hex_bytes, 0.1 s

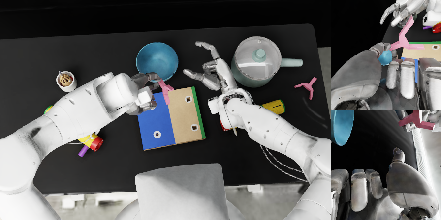R 81 1100 461, -93 6 35, -36 -25 -90, 95, tips -70 -37 198, -72 -152 197, -30 -76 98, -10 -80 92, 9 -86 81. L -23 1077 388, 81 30 51, -9 92 -39, 9, tips -40 87 187, -42 104 189, -25 80 97, -5 82 91, 13 87 82. Camera 1283, 0 96 26, 100 0 0

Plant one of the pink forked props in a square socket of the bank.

7968827F97C88356C6000800800800800800800800800800800800800800800800800800800800800800FCC800800800800800800800800800800800800800800800
